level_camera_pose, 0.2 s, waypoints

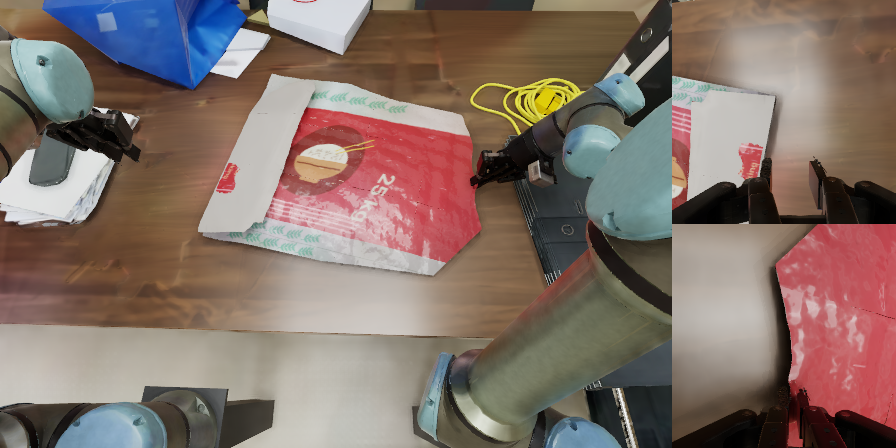R 321 717 452, -47 88 2, -88 -47 5, 9. L -385 508 384, 22 97 4, -97 22 5, 34. Camera 750, -1 90 43, 100 2 0
R580679363453588502412453505009 L404627346522597504403522505034

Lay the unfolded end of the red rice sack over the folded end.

R580679363453588502412453505000 L388625336540591503409540500033
